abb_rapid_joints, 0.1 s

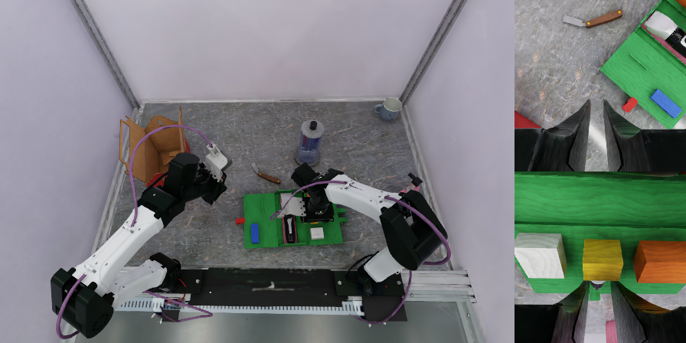R joints 37 90 52 -52 0 -55, 199 -184 44, 0 1 -100, 100 6 0, 22. L joints -28 57 46 -26 13 10, 248 135 178, 57 -57 -59, -70 -71 0, 13. Camera -153 -5 970, 50 4 -87, 2 -100 -4
T_ROB_R: MoveAbsJ [37.3,89.8,52.4,-52.3,-0.3,-55.3], vmax, fine, tool0;
T_ROB_R: g_MoveTo 22.1;
T_ROB_L: MoveAbsJ [-27.9,56.6,45.5,-25.8,13.4,10.1], vmax, fine, tool0;
T_ROB_L: g_MoveTo 12.7;

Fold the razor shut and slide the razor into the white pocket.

T_ROB_R: MoveAbsJ [37.4,90.0,52.7,-52.3,-0.3,-55.3], vmax, fine, tool0;
T_ROB_R: g_MoveTo 32.3;
T_ROB_L: g_MoveTo 11.7;
